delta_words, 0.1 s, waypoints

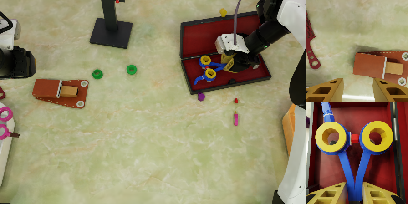R 244 674 441, -52 85 -11, -21 -1 98, 16. L -300 566 350, -2 91 42, 100 -2 8, 32. Camera 707, 3 91 42, 100 -4 0

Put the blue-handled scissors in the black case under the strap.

R right 2 down 1 near 3 tipnear 1 cw 1 close 16 L down 1 ccw 1 close 1
